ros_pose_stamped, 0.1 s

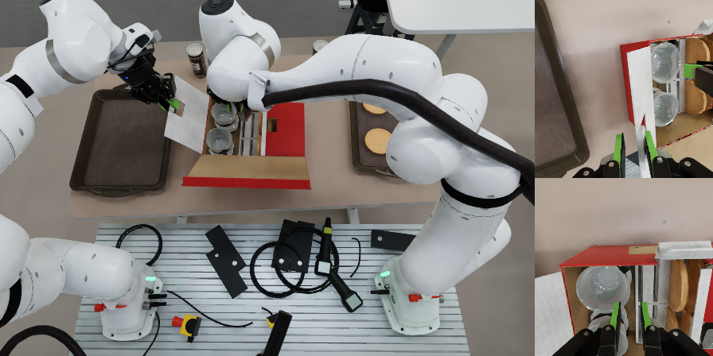R 452 71 152, 0 0 -100, -8 -100 0, 27. L 418 238 220, -10 -39 -92, -7 -92 39, 25. Camera -151 -9 959, 42 0 -91, -4 -100 -1
right_pose: {position: {x: 0.4516, y: 0.0713, z: 0.1522}, orientation: {x: -0.999, y: 0.040, z: 0.001, w: 0.000}}
right_gripper: {position: 0.0270}
left_pose: {position: {x: 0.4183, y: 0.2380, z: 0.2203}, orientation: {x: 0.978, y: -0.042, z: -0.041, w: 0.199}}
left_gripper: {position: 0.0253}

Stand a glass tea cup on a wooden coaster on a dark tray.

right_pose: {position: {x: 0.4525, y: 0.0742, z: 0.1457}, orientation: {x: -0.999, y: 0.040, z: 0.000, w: -0.001}}
right_gripper: {position: 0.0265}
left_pose: {position: {x: 0.4182, y: 0.2381, z: 0.2203}, orientation: {x: 0.978, y: -0.043, z: -0.040, w: 0.199}}
